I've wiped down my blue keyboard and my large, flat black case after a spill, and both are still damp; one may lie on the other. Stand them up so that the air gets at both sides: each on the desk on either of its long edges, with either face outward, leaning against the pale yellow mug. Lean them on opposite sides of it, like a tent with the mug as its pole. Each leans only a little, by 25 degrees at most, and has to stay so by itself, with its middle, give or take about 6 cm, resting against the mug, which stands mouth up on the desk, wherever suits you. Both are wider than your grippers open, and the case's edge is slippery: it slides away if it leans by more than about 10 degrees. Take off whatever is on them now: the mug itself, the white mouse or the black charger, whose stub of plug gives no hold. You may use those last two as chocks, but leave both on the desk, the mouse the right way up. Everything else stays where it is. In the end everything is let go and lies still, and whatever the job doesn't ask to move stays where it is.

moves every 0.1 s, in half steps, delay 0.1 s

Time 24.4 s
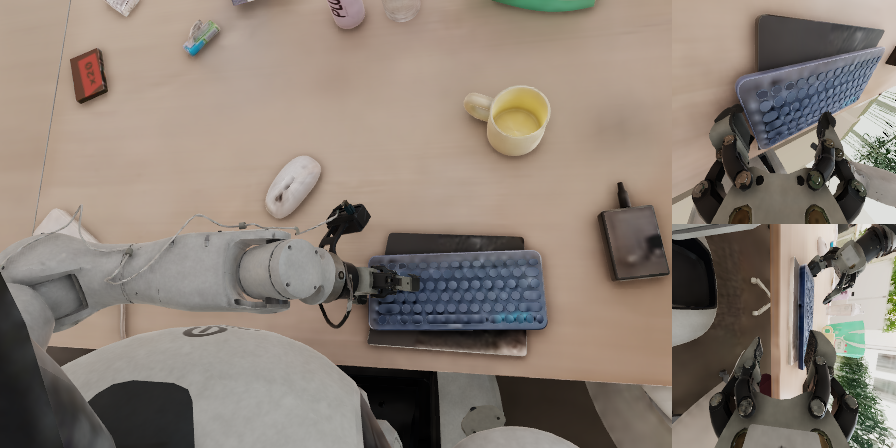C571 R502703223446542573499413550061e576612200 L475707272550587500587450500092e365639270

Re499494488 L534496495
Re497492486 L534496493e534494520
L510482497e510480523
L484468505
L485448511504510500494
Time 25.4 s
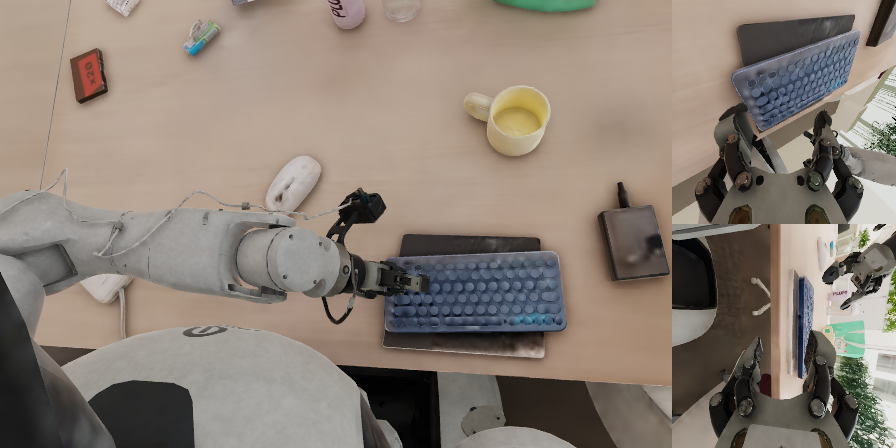C571 R502703223446542573499413550061e576611198 L480695273552585495584448485081e370626281

Re497492482 L524498522514534495490
L524500520514534495485
L523502518514534497490e540454525
L525500518514536495486
L526502520514536495490
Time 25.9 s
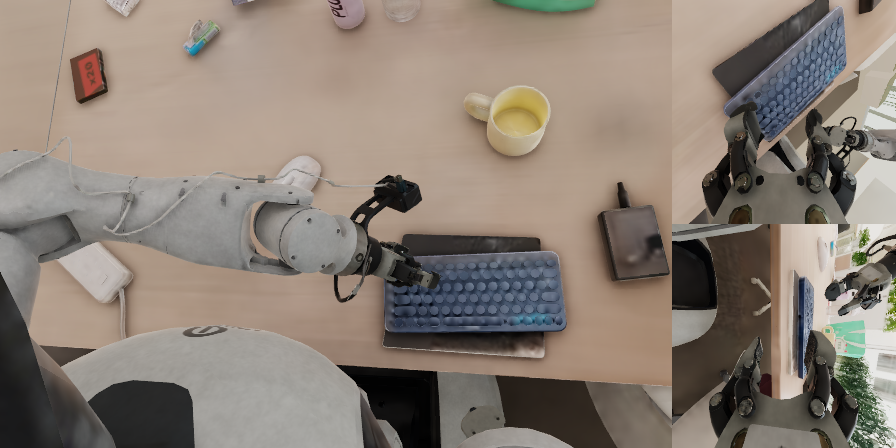C571 R502703223446542573499413550061e575611196 L486694276554583489573447457062e377615289

L524502522514534497485
L526502520514534495490
Re497492484 L525502518514534495485
Re497492482 L525502518514534497490
R505504514516504499500 L527500518514534495486
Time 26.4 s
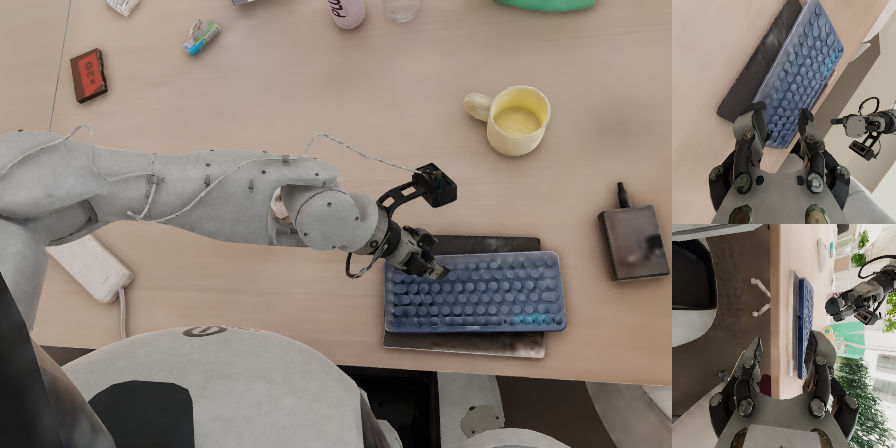C571 R502703223446542573499413550061e573611193 L493695280553582480549450429038e388608292

R506510530532504500500 L528500520514534495490e538498497
R511516539538508499492 L524502520514534495485
R517516539540508499492e224528242 L529500518512534495490
R533514536538512497491e177556284 L529502518512534495486
R551516536542514493500e153588348 L532502522514534495491
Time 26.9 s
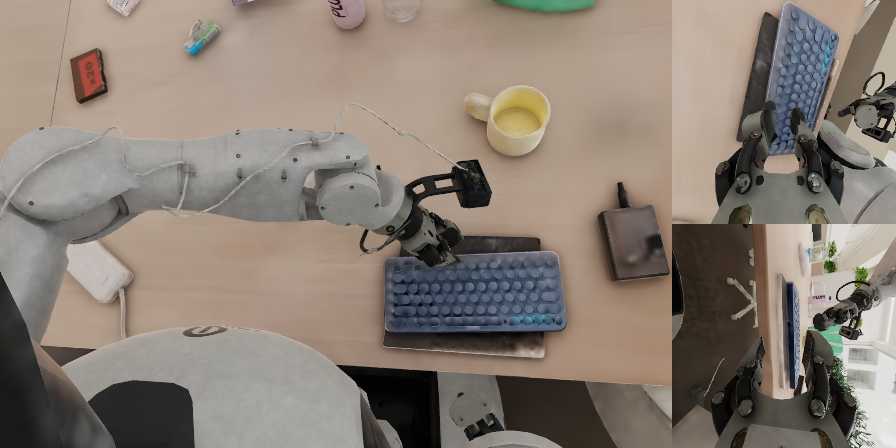C571 R497705231445523580503404529053e557616172 L500695283550582472521458412017e399607291

R558514522531514492500e202578400 L536508525512532495486
R555512506519514491500e255564440 L540512525510528497491
R545510491510514493500e315542470 L532512522508518497500
R537506485504512494500e379524487 L525512516504508500500e533528479
R529504488500510494500 L521514512e523530480
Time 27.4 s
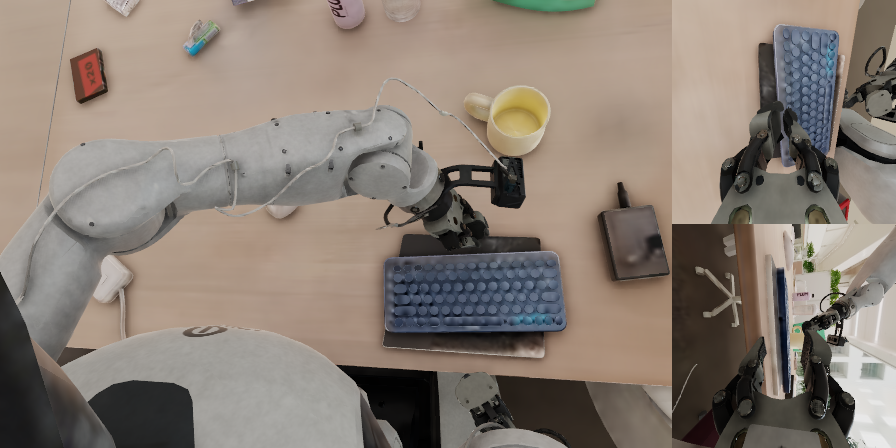C571 R501706238448510585503401513050e518627155 L508697288545583468497465406000e412608287

R521502486498504494500 L525508506
R515502483 L518506505
R515502483e470500498 L515506507
R517502483e464502499 L513506507
R513502491 L513506507
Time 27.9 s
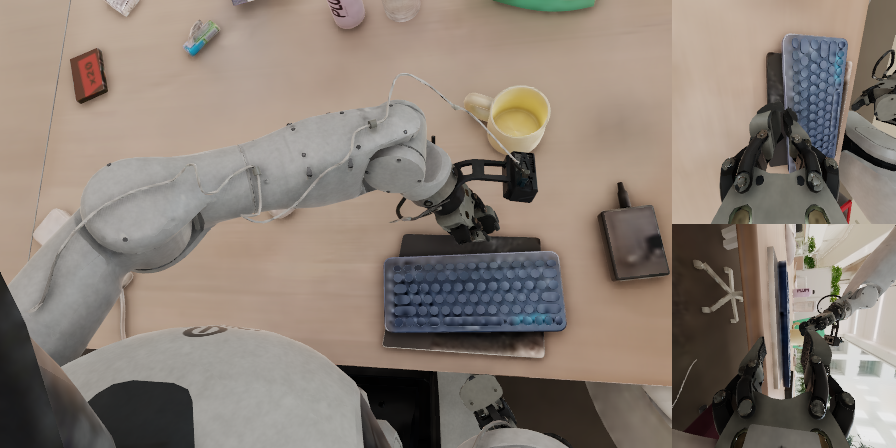C571 R502706237450510586501401513050e511629155 L512699290546583468497465406000e417613283

R508502493 L510508505
R502500494 L508506503e507516489
R502500496e472506504 L504502502e502514494
Re474508504 L506496498
R502500504
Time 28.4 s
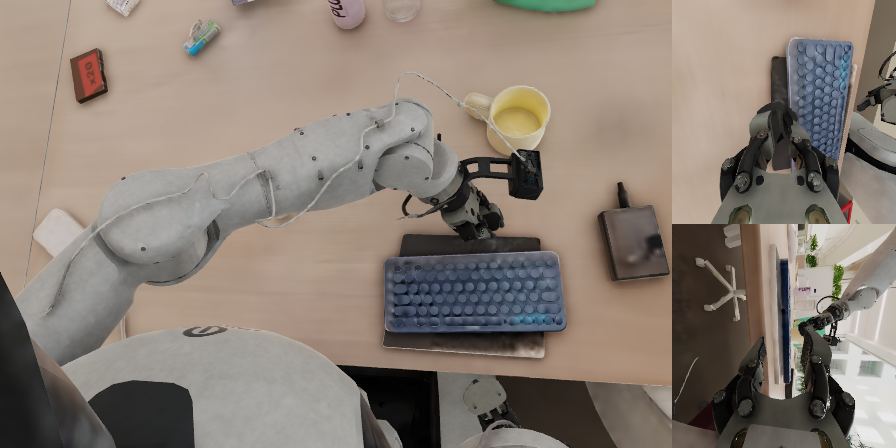C571 R504707236451512586500401514050e508629156 L514701291545583468497465406000e421616280

hold
hold
hold
hold
hold
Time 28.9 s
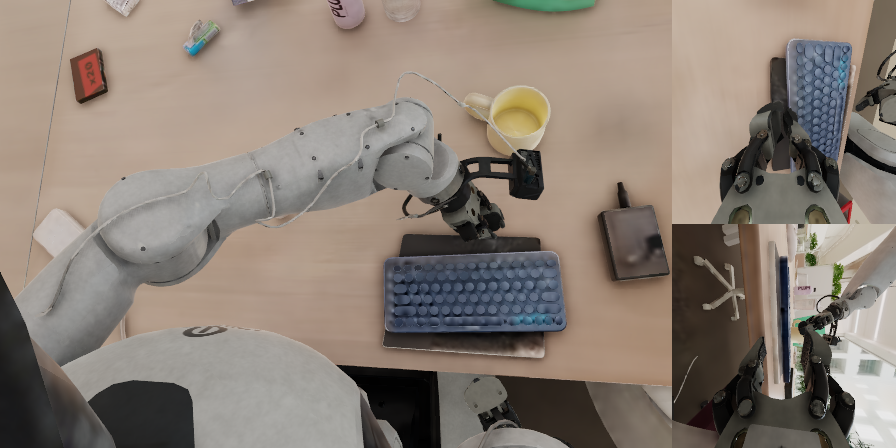C571 R504706236451512586500401514050e507630156 L514701291545583468497465406000e421616280

hold
hold
R500498500 L500522500
R500496502 L502544500
R500494502 L501548492
R500496500 L501540486
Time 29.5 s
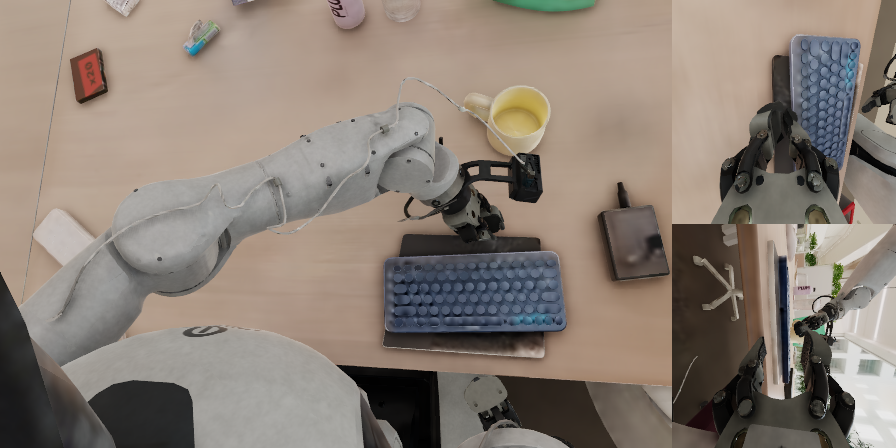C571 R504706237451511586501401513050e506630156 L514706291545583468497465406000e423618277

L498522476
Re486504503 L502504468
Re484504503 L502498468
L500498470
L500498468
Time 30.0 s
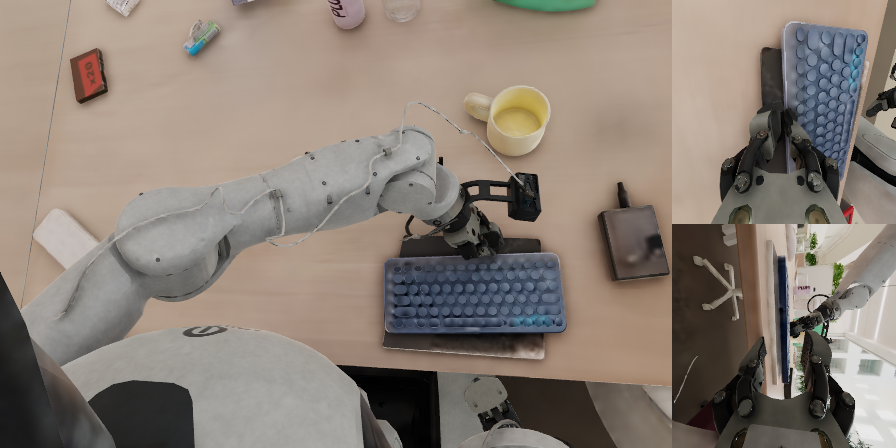C571 R504706236451512587501401514050e504630156 L514710286545583468498465406000e421622277

L499498466
L497498466e476516504
L497500466e476518502
L499500462
L497500462
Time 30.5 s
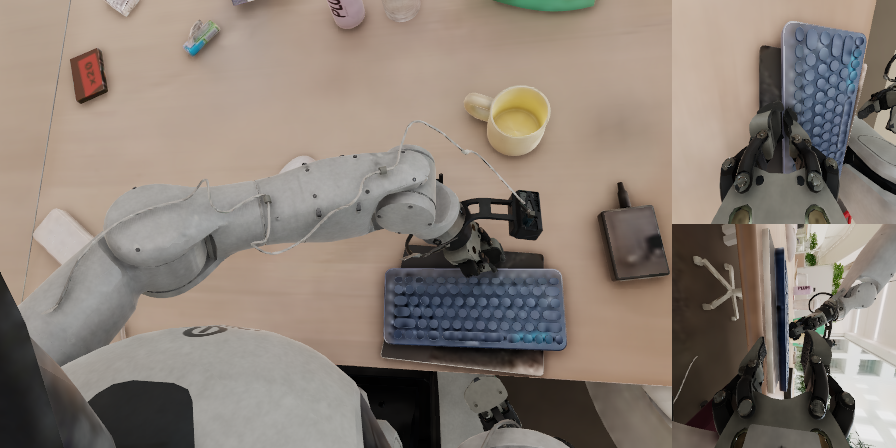C571 R504706237451512586500401514050e504630156 L514709279546583469498466406000e416623278

L497500464
L497502466
L497502462
L497502456e484520495
R500500500 L500500500500500500500
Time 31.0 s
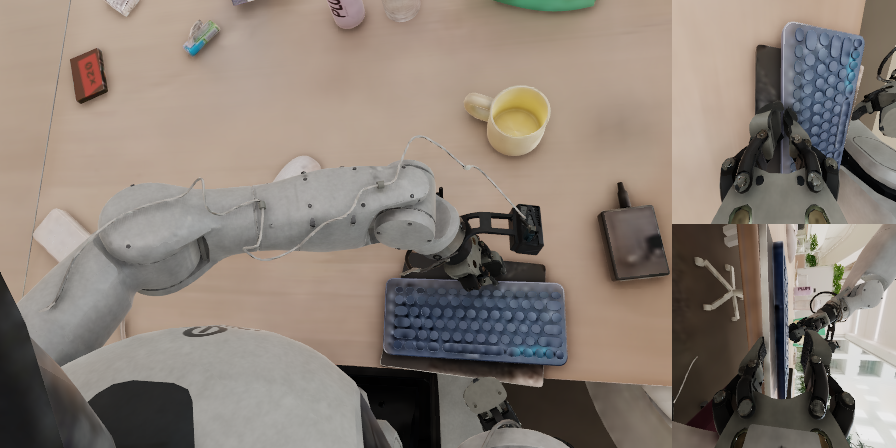C571 R504706236451512586500401514050e504630156 L514709274546584470498467406000e414624279

L500500500500500500500
L496504506
hold
hold
hold
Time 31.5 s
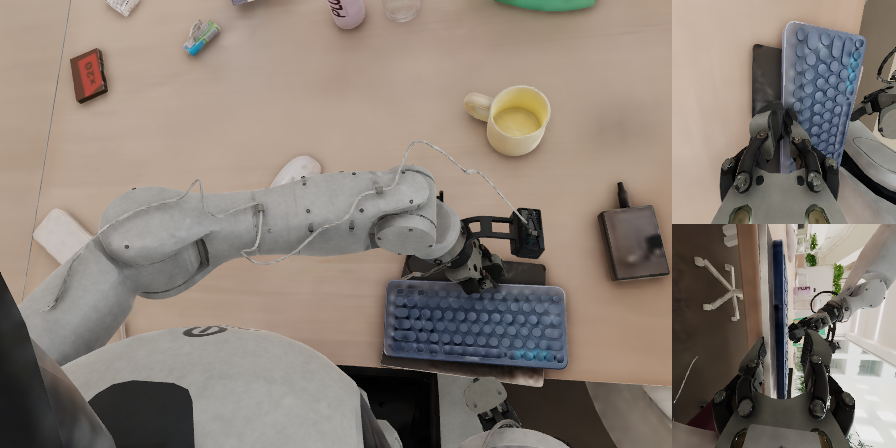C571 R504706236451512586500401514050e504630156 L514709273546584470498467406000e413626279

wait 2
R500498500 L497502486
R500498502 L498502470498502500500
R500498502 L497502456
R500496502 L496504450496506498500
R500496502 L496504446496506498500
R500498504 L496506448e491522489
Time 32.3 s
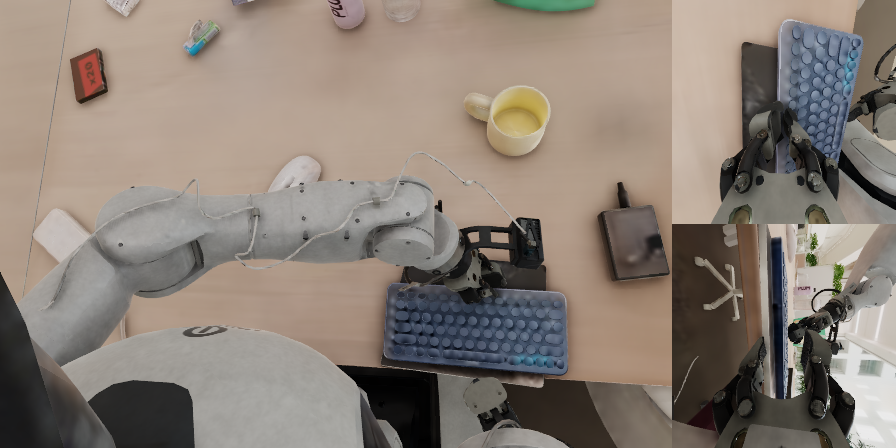C571 R504706236451512586500401514050e504630156 L513708269546584470498468405000e411627279

R500500500 L500500500500500500500
L500500500500500500500
L498504504
hold
hold
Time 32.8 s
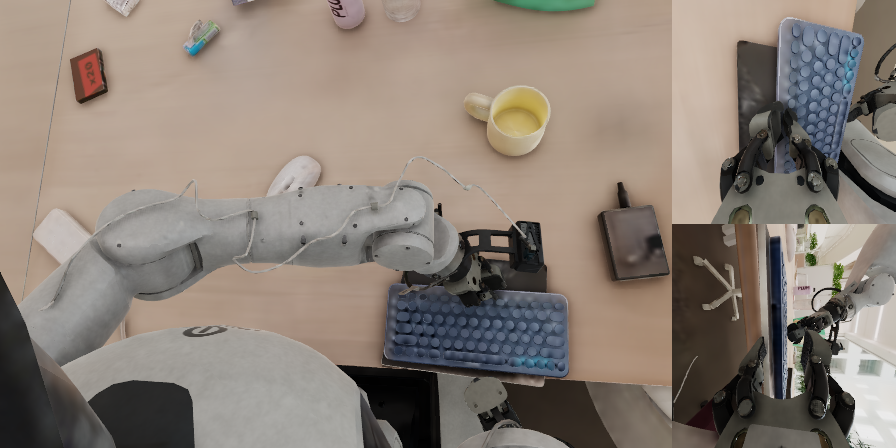C571 R504705236451512586501401514050e504630156 L513708269547584472498469405000e410628278

hold
R500500502 L498504480498502500500
L497504462
R500498502 L498506446494504500500
L495508434492506501500
R500500500 L500500500500500500500
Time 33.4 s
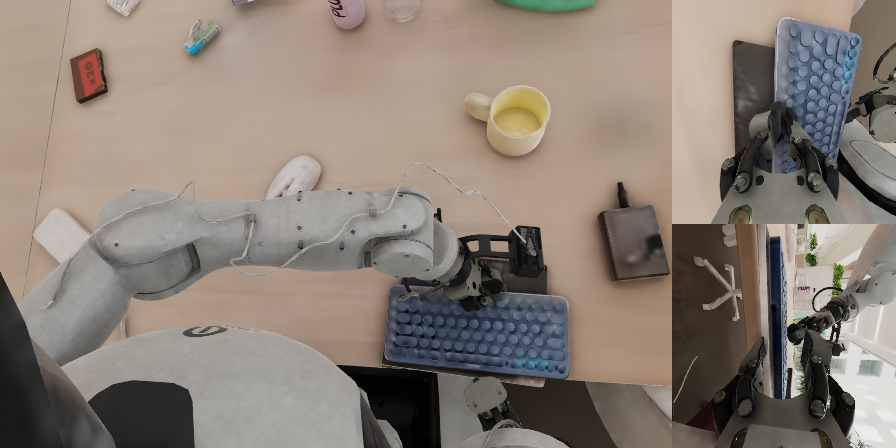C571 R504705236451512586500401514050e504630156 L513708267547584473499470405000e409628279

R500500500 L500500500
L500504502
hold
hold
hold
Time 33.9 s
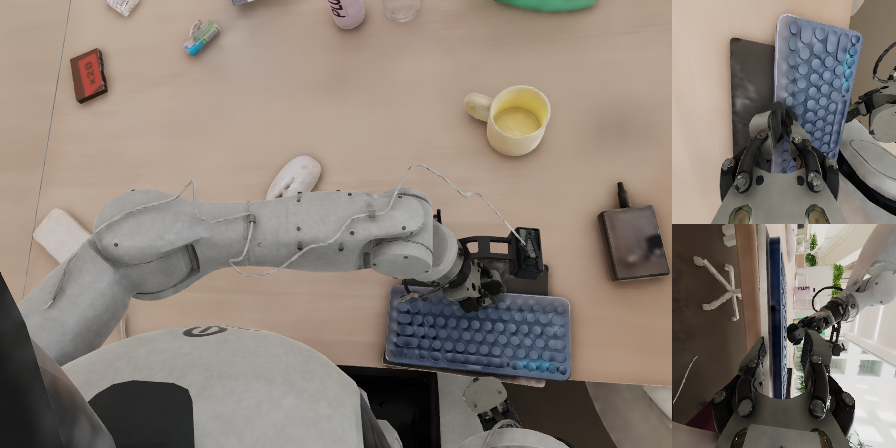C571 R504705237451512586500401514050e504630156 L513708267547584473498470405000e409628279

hold
L496492506492500503540
R500502500 L495486508486502503540
L497484514488502503536
L495488514484502503516
L495490508478504504505
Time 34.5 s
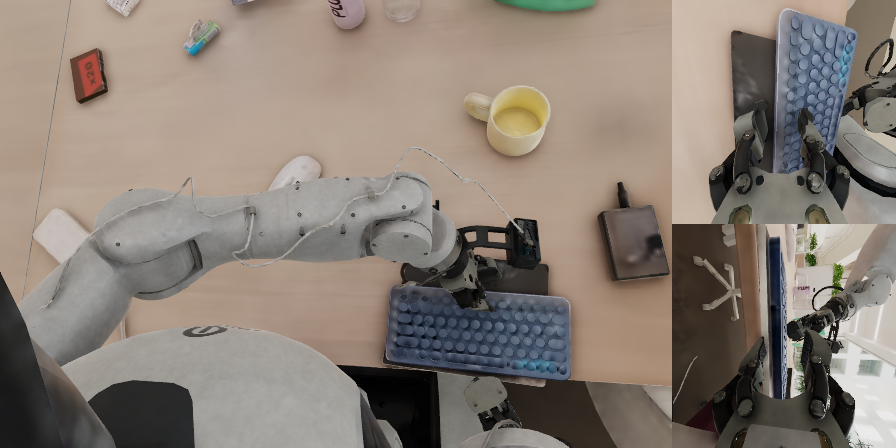C571 R504705237451512586500401514050e504630156 L512706268544582464498461408042e410628279

L495496510482502505500
L500502504492500503500
L504506496
L504504494
L504500496e497510492
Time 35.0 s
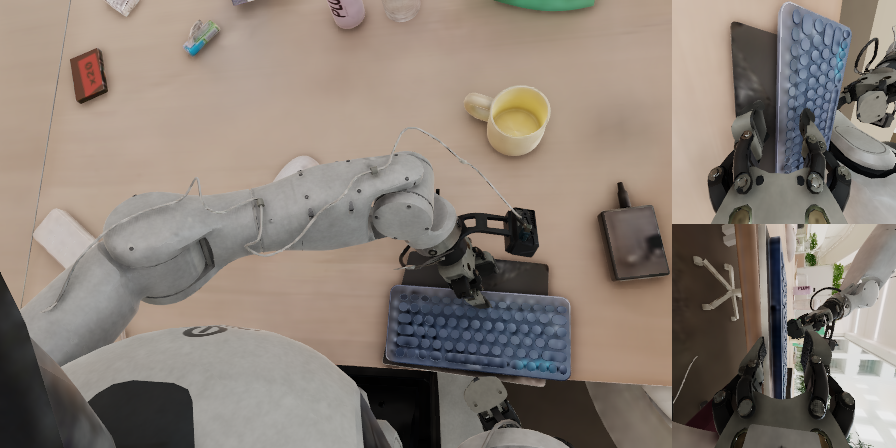C571 R504705237451512586500401514050e504630156 L510707269541580456498453412045e413628277

L504498498e498510494
L504496496
hold
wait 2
L501498488
L500500476
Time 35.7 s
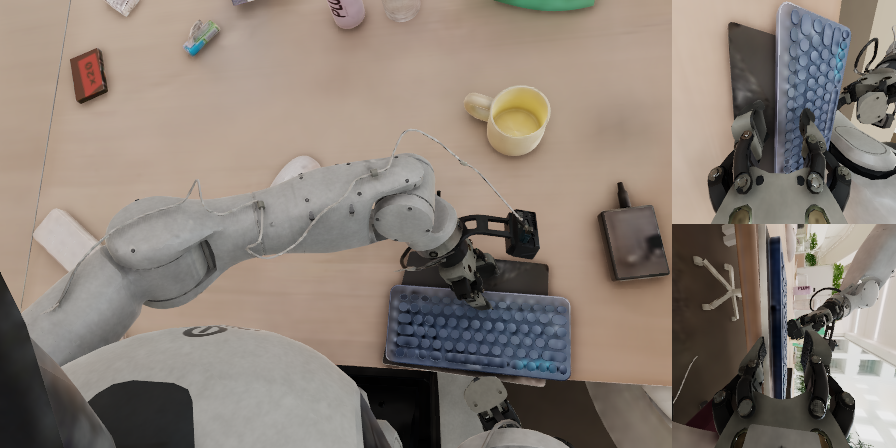C571 R504705237451512586500401514050e504630156 L511707268541580456497453412045e413629276

L500500470
L500500470
L498500470
L497502464
L499502464
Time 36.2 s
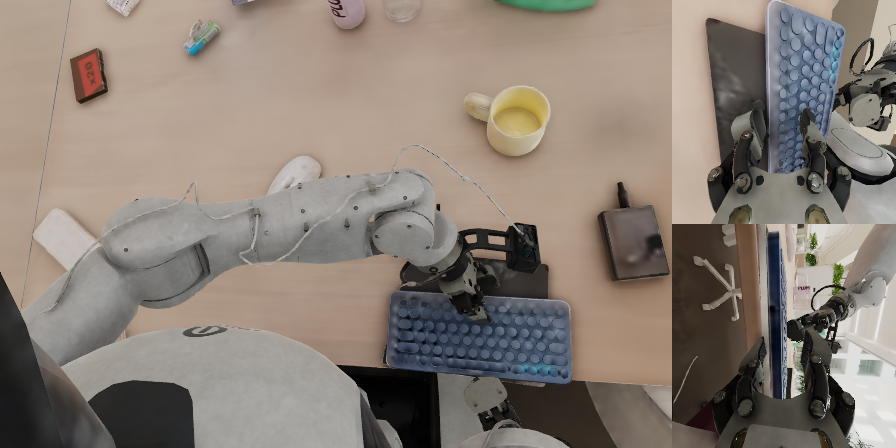C571 R504706237451512586501401514050e504630156 L511706263542580457498453412045e411630276

L497502464
L497502462e491518489
L500500500500500500500
L500500500500500500500
L499504512
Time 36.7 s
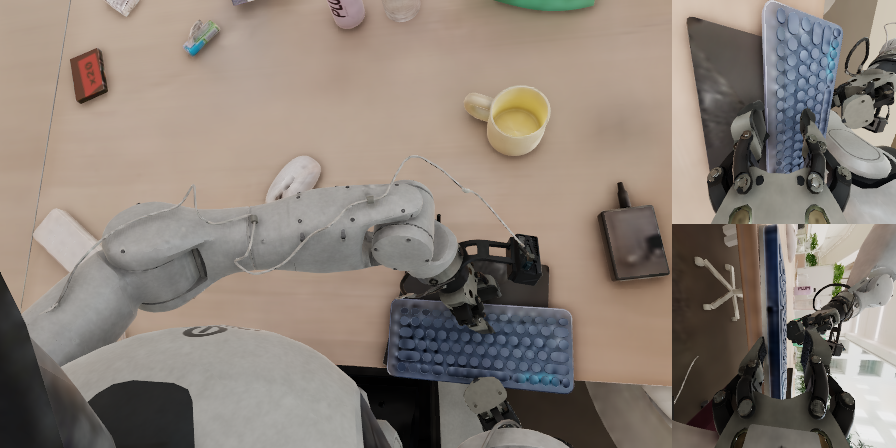C571 R504706236451512586500401514050e504630156 L511706260542580457498454411046e410632276

L500502506
L500500506
hold
hold
R500502500 L498502504500502500500
R500504500 L499504508498504498500
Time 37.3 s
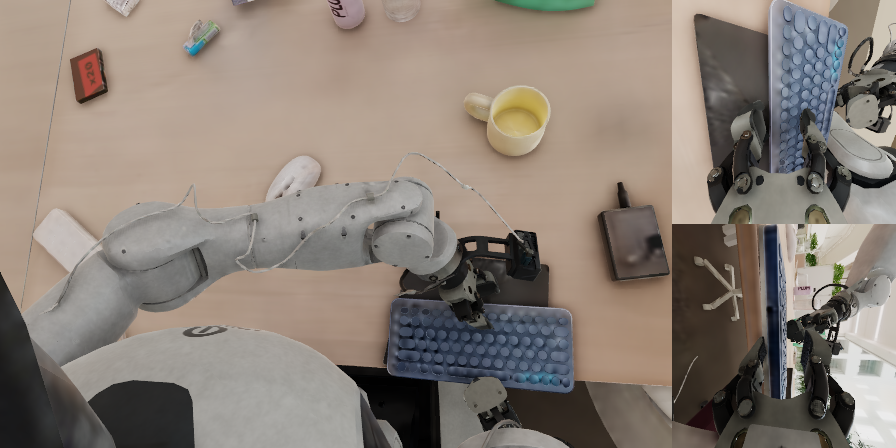C571 R504706237451512586500401514050e504630156 L510707261542580458498454411046e410632276

R500504500 L498504506
L500502498
L501498490
L501496486
L501494484
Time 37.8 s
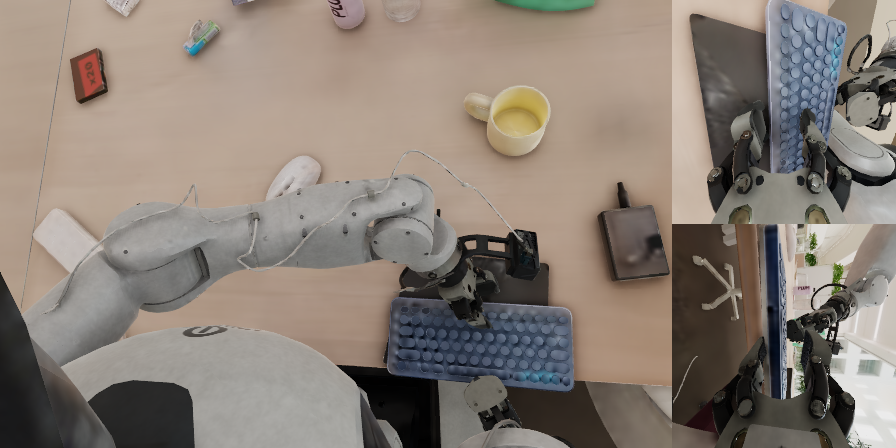C571 R504706237451512586500401513050e504630156 L510707261542580456496453412046e410632275

L499494482
L499496486
L499498486
L499500488
L499500488
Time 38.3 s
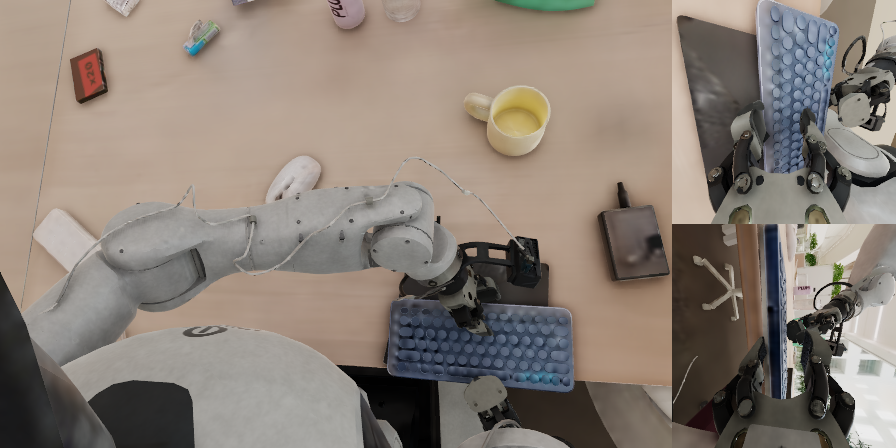C571 R504706237451512586500401514050e504630156 L510705258542580456497453412046e409632276

L497500488
L497500486
L499500488e495512492
L499500492e497512492
L500500494
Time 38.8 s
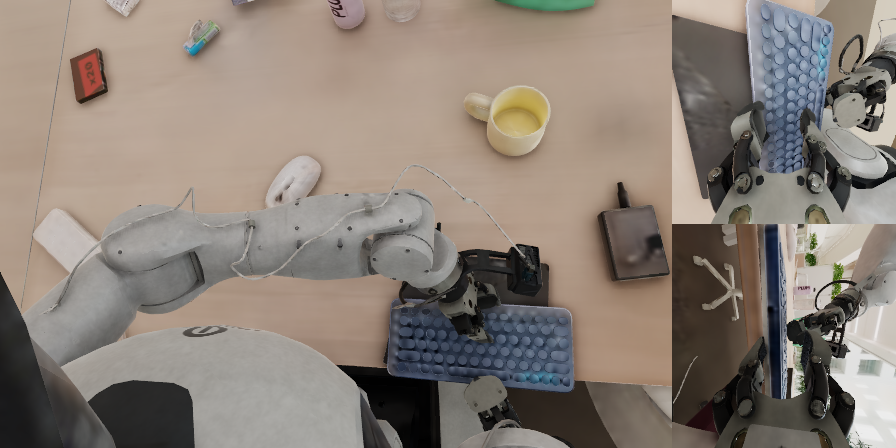C571 R504706237451512586500401514050e504630156 L510705256542580457496454411046e408633275

hold
hold
hold
R500508498500500500460 L498496504
R500516496500500500460 L499488510
R500514498500500500462 L499494538
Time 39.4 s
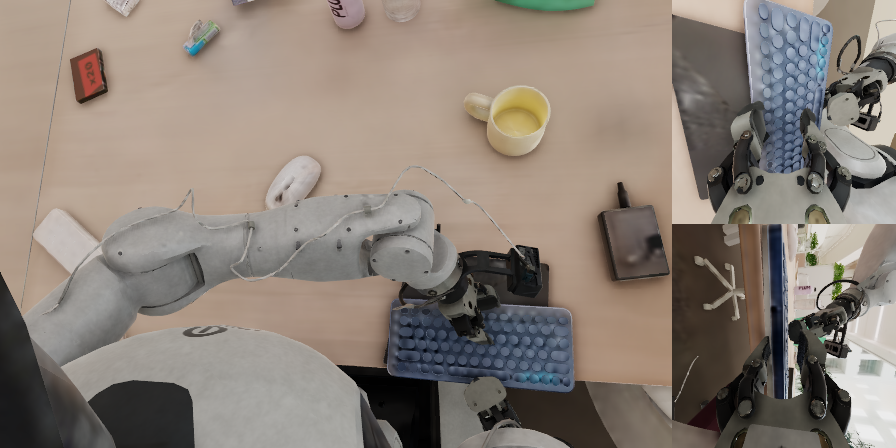C571 R504707236451512586500401514029e504631157 L510705256542580456496453412046e408634275

R500506500500500500481 L502500558
R500504500500500500481 L502504554
R500504500500500500481 L505508534
L504514524
R499500492 L503510516
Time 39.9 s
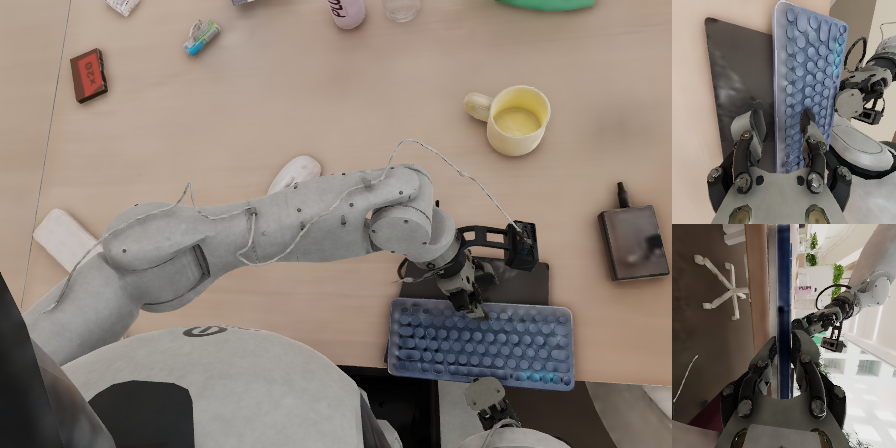C571 R504708236451512587500401513020e505632157 L510706265542580456496453412046e410632275

R499500484 L503504508
R498500478 L504500502
R498500478
R498500480
R499500482
